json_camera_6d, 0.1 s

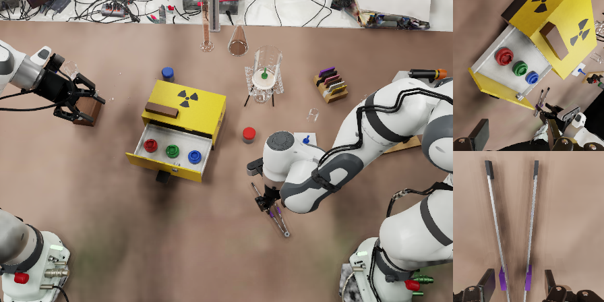R 162 186 1196, 8 62 78, 90 -38 21, 56. L -382 -120 1065, 74 42 53, 62 -73 -28, 65. Camera 1184, 2 -44 -90
{"right": {"position": [0.162, 0.186, 1.196], "rotation": [-0.423, -0.691, 0.586, 0.903, -0.375, 0.209], "gripper": 0.056}, "left": {"position": [-0.382, -0.120, 1.065], "rotation": [-0.267, -0.534, 0.802, 0.622, -0.731, -0.280], "gripper": 0.065}}

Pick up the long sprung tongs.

{"right": {"position": [0.159, 0.196, 1.203], "rotation": [-0.418, -0.707, 0.571, 0.906, -0.369, 0.207], "gripper": 0.056}, "left": {"position": [-0.382, -0.120, 1.065], "rotation": [-0.266, -0.534, 0.802, 0.622, -0.731, -0.280], "gripper": 0.064}}
